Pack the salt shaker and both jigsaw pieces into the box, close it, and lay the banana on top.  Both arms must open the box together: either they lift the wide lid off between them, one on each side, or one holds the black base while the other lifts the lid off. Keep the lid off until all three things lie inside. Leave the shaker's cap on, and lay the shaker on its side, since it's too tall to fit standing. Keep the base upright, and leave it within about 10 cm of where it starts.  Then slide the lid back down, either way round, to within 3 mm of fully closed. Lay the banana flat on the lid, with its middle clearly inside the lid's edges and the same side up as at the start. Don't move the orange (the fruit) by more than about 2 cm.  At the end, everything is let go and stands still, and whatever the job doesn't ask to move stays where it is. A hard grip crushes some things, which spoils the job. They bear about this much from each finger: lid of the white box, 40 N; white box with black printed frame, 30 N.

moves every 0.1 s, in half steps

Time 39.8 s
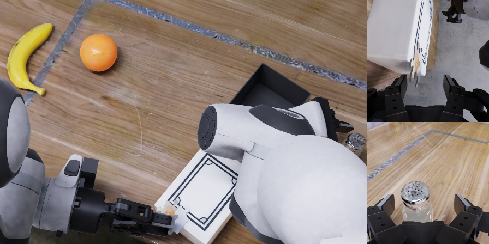C566 R583744349584554510512500401078e539623263 L497743313597520486520402500050e442613301

R497522522 L503510509505500502500
R499520520 L503510509505500502500
R499518515 L503510508505500502500
R500512511 L503512508
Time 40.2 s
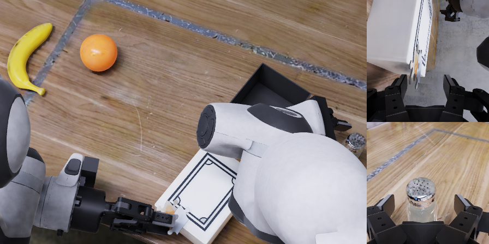C566 R583746350584554510512499401078e538624264 L497743313597520486520402499050e442613301

R499510509 L502512506
R498508507 L502512506
R498508507 L502512506
R498508507 L502512506
R498508507 L502510506
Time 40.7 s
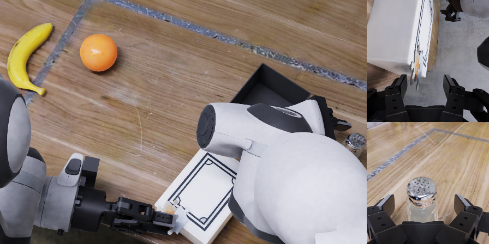C566 R583746351584554510513499401078e538624264 L497744314597520486520402499050e442613301

R498508507 L501508504
R500506506 L499506504
R501506504 L499504503
R503504501 L499504503
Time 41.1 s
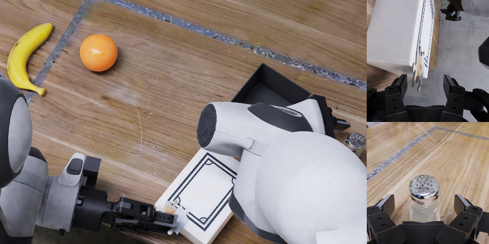C566 R583747351583554511513500401078e539625264 L498744314597521486521402499050e442613302

L499502503
L499502503
L499502503
hold
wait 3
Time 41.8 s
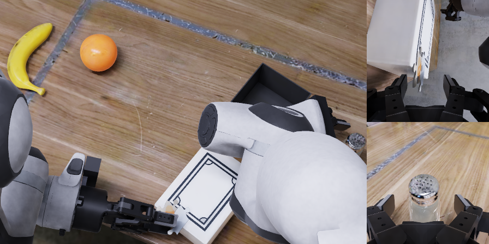C566 R583747351583555511513500401078e539625265 L498745314597521486521402498050e442613302

hold
hold
hold
hold
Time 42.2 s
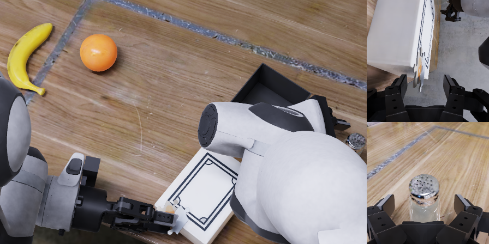C566 R583747351583555511513500401078e539625265 L498745314597521487521402498050e442613302

hold
hold
R500498500500500500460 L500500500500500500460
R500498500500500500460 L500500500500500500460
R500498500500500500460 L500500500500500500460
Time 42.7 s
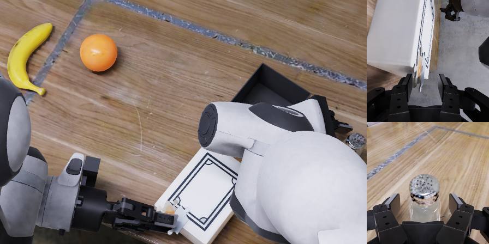C566 R583747351583555511513500401059e539625265 L498745314597521486521402498031e442613302

R500498500500500500460 L500500500500500500464
R500498500500500500460 L500500500500500500474
R500498500500500500460 L500500500500500500484
R500500500500500500460 L500500500500500500494
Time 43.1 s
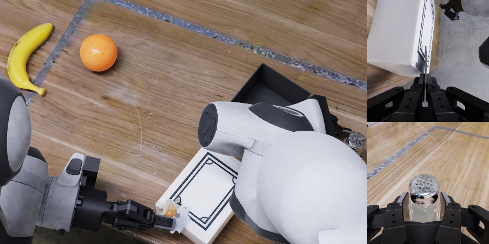C566 R583747351583555511513500401041e539625265 L498745314597521486521402498002e442613302

R500500500500500500460
R500500500500500500460
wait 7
R499472490495496504490 L491468503498498505498
R496444482492492507490 L482438509496494512498
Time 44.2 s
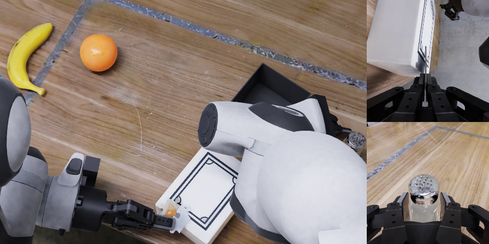C566 R583747352583555511514499401041e539624264 L497744315597522487521402498002e442612300

R491420482487486517490 L495418521495492521498
R488404479483484525490 L508400529494490530498
R489408476482480532490 L544400552491488541498
R489418474479478537490 L575406573490486550498
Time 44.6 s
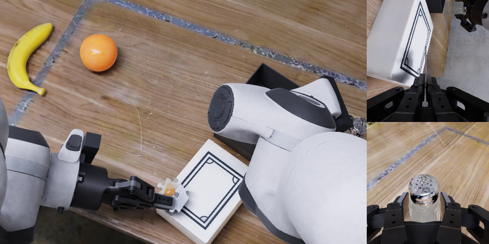C566 R582736354575564515524494403041e544617257 L499736323593536490536407502002e442603285

R490440472479480535490 L600414583487486558498
R490458472480482533490 L608422587486486562498
R486474473482484528490 L606442596486482562498
R485486476485486524490 L600462600485482560498
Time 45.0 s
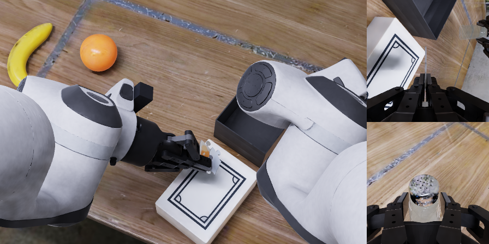C566 R582729354564575516534490407041e549610250 L515727337577563494563423510002e445598269

R482486479484484527490 L587480596486484556498
R483484483482480532490 L579492595487484553498
R484476491480476535490 L571506591488484549498
R489470498479474537490 L568512588487484547498
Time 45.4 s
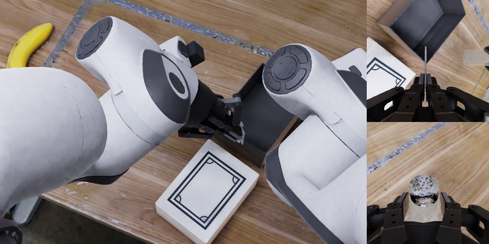C566 R580727354550585514545488412041e553609248 L527723349558581494580443518002e451600273

R489466498477474538490 L564516583487484547498
R487466498476474538490 L561514582487484547498
R484470502476472540490 L563526586490484548498
R482476504474472541490 L566536589490484548498
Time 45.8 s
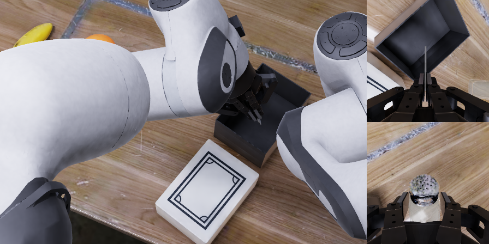C566 R580723356531595510559489420041e557607246 L536726360539592492590464525002e459605282

R482478502472470542490 L552560573491486539498
R480478503472470542490 L539582562494488532498
R477480506473470544490 L519594540497492520498
R476482509473470544490 L507596525498496513498
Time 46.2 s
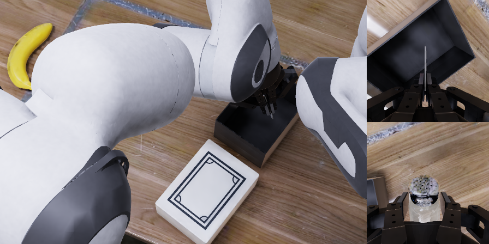C566 R579719356511599502572493431041e561608247 L543737366527596490593477529002e468613292

R478486510476474538490 L502586518499498509498
R478490510479478535490 L502576516502498506498
R483500510487486524490 L501546508504498505498
R486508509494494513490 L502522499505500507498
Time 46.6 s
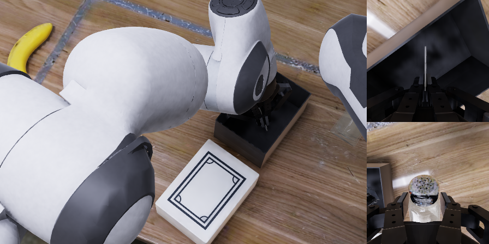C566 R579717357498600495579498439041e564611250 L542749366524596489593480531002e472619297

R485508505494498508490 L504500499504502505498
R481506500496498508490 L503488503504500505498
R480500499496498508490 L499486509506500504498
R480498499496498506490 L495486510506498504498
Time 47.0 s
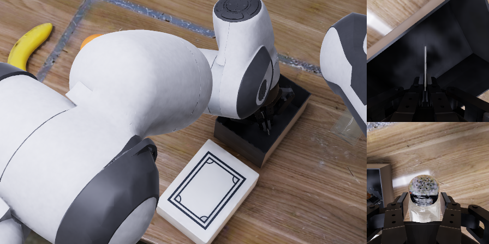C566 R579718358497600495579499439041e564612251 L543751365524596489594480530002e473620297

R482498498496500506490 L493486511504498505498
R482498498496500506490 L493486511504498505498
R483498495496500506490 L495486510504498505498
R483500495496500506490 L494488508504498505498
R483500495496500506490 L494488508504498505498
R483500495496500506490 L494488508504498505498
R483500495496500506490 L494488508504498505498
R483500495496500506490 L494488508504498505498
R484498497496500506490 L494488506
R489498498 L495488504
R494498500 L496490499
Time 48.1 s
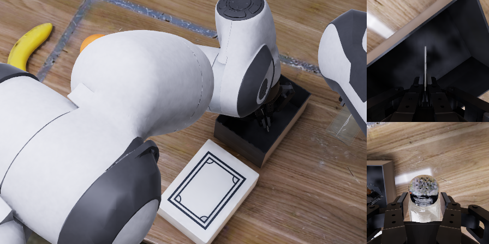C566 R578718358495600493579500439041e564612251 L543750367522597490594481530002e473620297

L495492498
L495492498
L495492498
L497492497
L497492497
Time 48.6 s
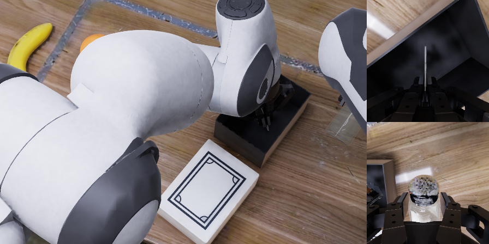C566 R577718358495600493579500439041e564612251 L543750367522597491594481530002e473620296

L496494495
L496496495
L496498495
L496498495
L496498495
L496498495500500500522
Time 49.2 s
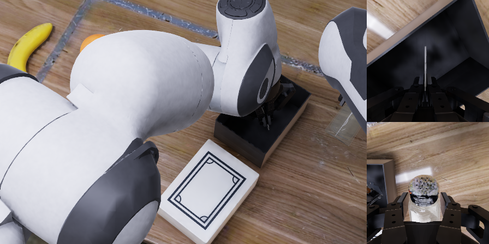C566 R577718358495600493580500439041e564612251 L543749367522597491594481530002e473620296

L496498495500500500522
L496498495500500500522
L496498495500500500516
L496498495500500500507
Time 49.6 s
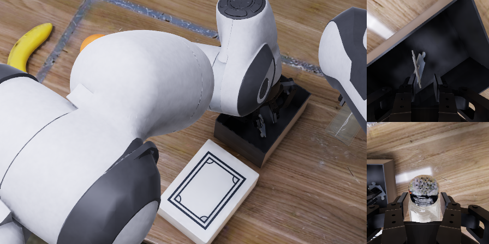C566 R577718358495600493580500439041e564612251 L543749367522597491594481530024e473619296

L495500493
L494500494
L496500495
L496500495
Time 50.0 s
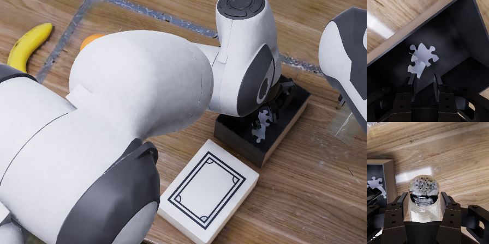C566 R577718358495600493580500439041e564612251 L543749367522597491594481530024e473619296

L497500497
L497500497
L497500497
L482464485500514500500
L467428474502528499500
L459410468505546496500
L453402468506558494500
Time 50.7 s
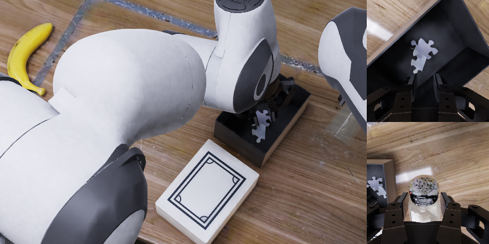C566 R577718358495600493580500439041e564612251 L541743365522597491596481521024e471616293

L446418466508566493500
L443436465509570490500
L444456463509572490500
L445468460509572490500
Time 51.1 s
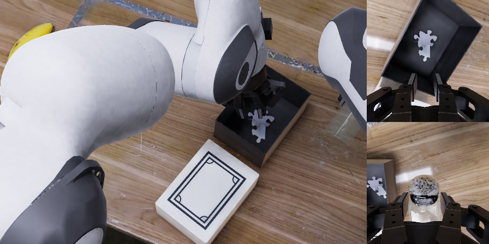C566 R577718358495600493580500439041e564612251 L533731362522597490596476484024e462608286

L447474459509572490500
L448474461509572490500
L450474462510572488500
L450474462510572488500
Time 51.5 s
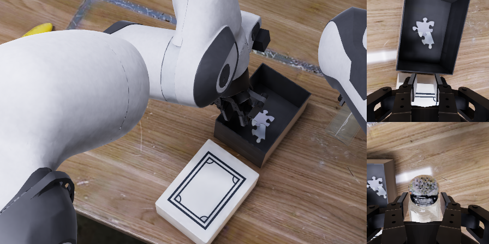C566 R577718358495600493580500439041e564612251 L526728358522597488584475451024e457604282

L450478462510572488500
L452482462510572488500
R464504513 L455488463510570488500
R429510527499502496490 L457492462508570487500
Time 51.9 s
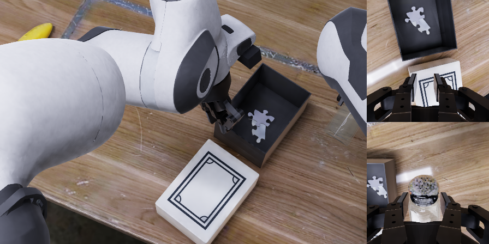C566 R576718358495600493580500440041e564612252 L518726354521597488560477424024e453601277

R389516546 L457496464508570487500
R362520560501504496490 L458498466510570486500
R374520558501504496490 L461502467510570486500
R399518551501504496490 L463506469512570485500
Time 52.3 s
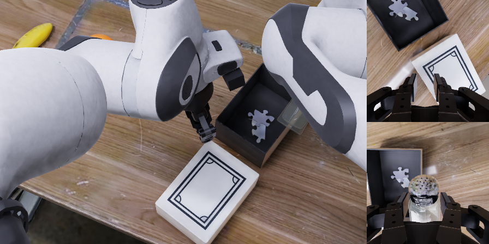C566 R555721365494600493580500441041e559615257 L511727351520597486530481406024e451600274

R429518545500504494490 L464510470512570485500
R448520540500506494490 L465514472514570485500
R458542538501506496490 L463516475514570485500
R458566538502506495490 L464518477514568485500
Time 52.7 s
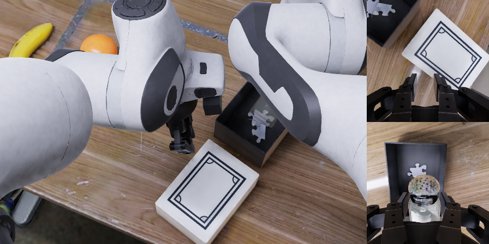C566 R545724369495600492580500440041e556620261 L504730346519597484494485401024e449599272

R473582527502504495490 L465520479514568485500
R486590520504504494490 L465520479515568484500
R499588515504504494490 L464522481515568484500
R506584511507504495490 L464522481515568484500
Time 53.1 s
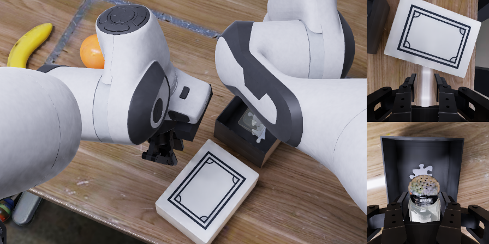C566 R542738370496599491580498440041e555625267 L498734343518597483460492409024e448598271

R508578512507504495490 L473540489512556485500
R510574509507504495490 L484558497510546486500
R507548513506504498490 L505548509507530489500
R504522516503502501490 L522538520503516490500
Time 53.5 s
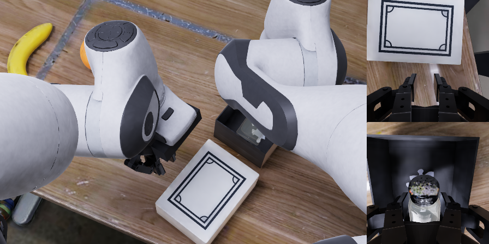C566 R542748370495599491580498440041e555630270 L495739340517597484441497419024e448599271

R504502516 L525524523502508493500
R502492518 L527514522502506493500
R503492514 L524510521502504493500
R501496510 L524508519502504493500
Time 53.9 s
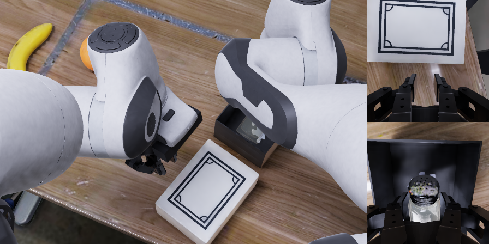C566 R542748371495600492580499440041e555631270 L495740341517597484440498420024e448599273

R503498508 L521510518502504493500
R502498506 L521510516500502494500
R502498506 L521510516500502494500
R502498506 L521510516500502494500
R502498506 L521510516500502494500
R502498506 L521510516500502494500
R500498506 L521510516500502494500
R500500506 L518510515500502494500
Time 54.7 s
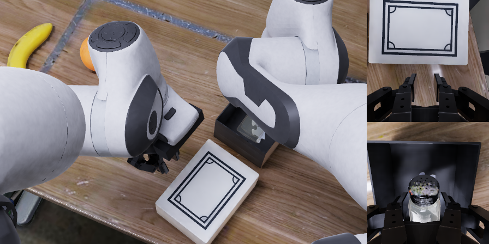C566 R543748371495600492580499440041e556631270 L497740342519597484439499420024e449600274

R499500504 L512508510
R499502504 L506506506
R499502504 L501502504
R499502504
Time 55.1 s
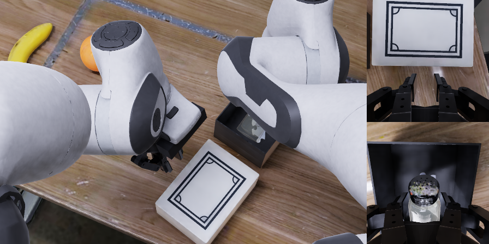C566 R543747372494600492580500440041e556631270 L498742343520597484439499421024e450600276

hold
hold
hold
hold
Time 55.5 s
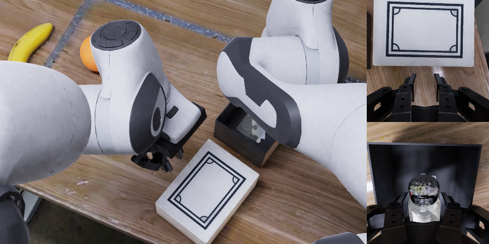C566 R543748372495600492580499440041e556631271 L498742343520597484439499421024e450600276

hold
hold
hold
hold
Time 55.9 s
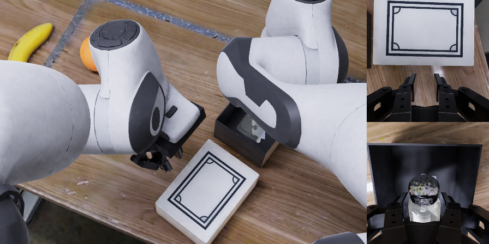C566 R543748372495600492580499440041e556631271 L498742343520597484439500421024e450600276

hold
R500500500503500501514 L500498500500500500486
R500500500503500501506 L500498500500500500486
R500500500500500500506 L500498500500500500490
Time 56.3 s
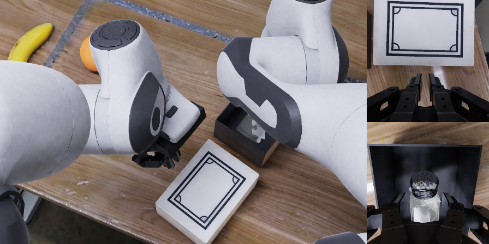C566 R543748372495600492580500440047e556631271 L498741343520597484439500421011e450600276

hold
hold
R501502496
R501502496
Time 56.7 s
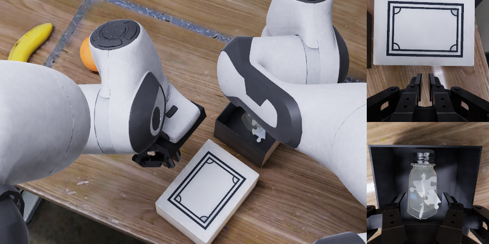C566 R543747373495600493580500439047e557631271 L498741343520597484439500421010e450600276

R501502496
R501502496
R501502496
R496466484498512507500
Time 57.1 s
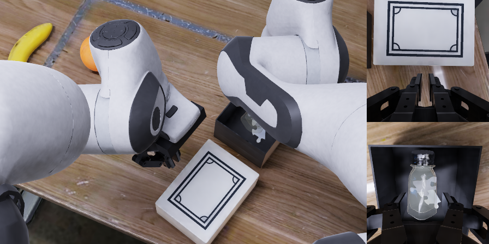C566 R543747373495600493579500439047e557630270 L498741343520597484439500421010e450600276

R494428472498526511500
R487412452498544518500
R483408428497556522500
R479428399495562523500
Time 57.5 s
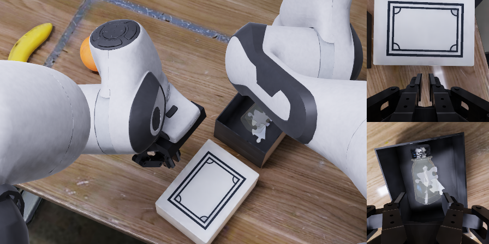C566 R541738371485599495564506424047e558625266 L498741343520597484439500421010e450600276

R477450381495566523500
R476470375497568520500
R480482371497570520500
R482488373497570520500
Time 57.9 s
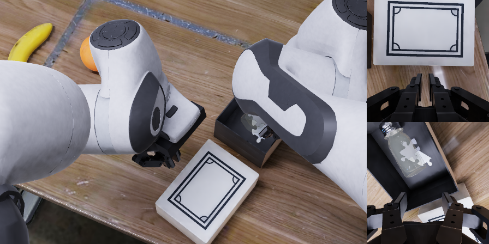C566 R536734358473596499535509407047e558614255 L498741343520597484439500421010e450600276

R487490373497572520500
R490494376498572518500
R492498377497572516500
R494504377497572516500
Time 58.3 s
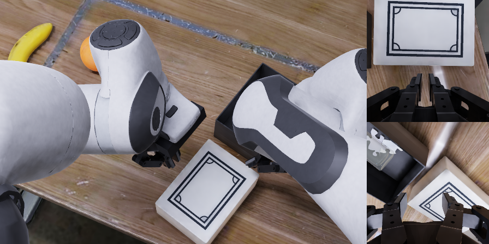C566 R532734344463592508499508400047e557607245 L498741343520597484439500421010e450600276

R495508379497572516500
R500512381499570515500
R505516383498568513500
R510516390498564511500
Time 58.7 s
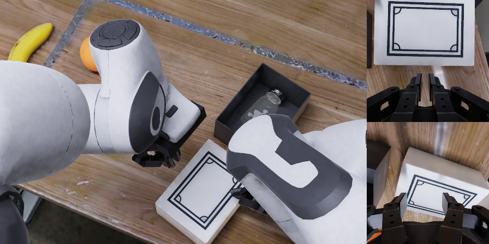C566 R528736331457588520464503407047e554602237 L498741343521597484439500421010e450600276

R511518394499560509500
R514538425500548506500
R516558450499538504500
R521550465499522498500
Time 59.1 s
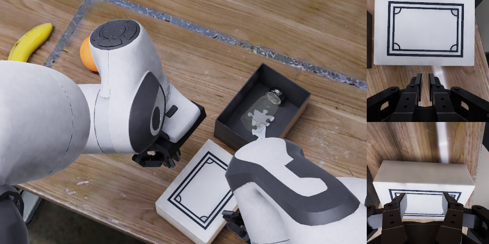C566 R526740322456585529442498419047e551601233 L498741343521597484439500421010e450600276

R525540470498512494500
R525528474499506492500
R522518479501504491500
R521512482501502491500
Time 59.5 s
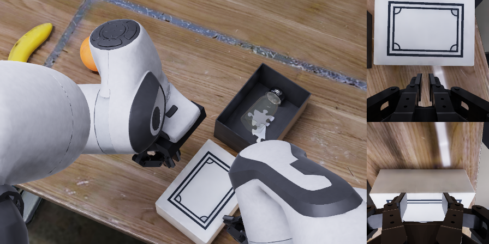C566 R527743321457585530439497421047e552602235 L498741343521597484439500421010e450600276

R519512483502502493500
R519512481502502493500
R519512481502502493500
R519512483502500493500
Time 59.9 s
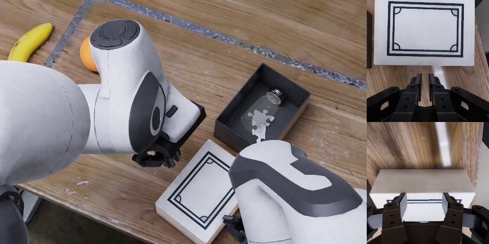C566 R527743321457585530439497421047e552602235 L498741343521597484439500421010e450600276

R519512483501500491500
R519512483501500491500
R519512483501500491500
R519512483502500493500
R521512482502500493500
R517512481500502494500
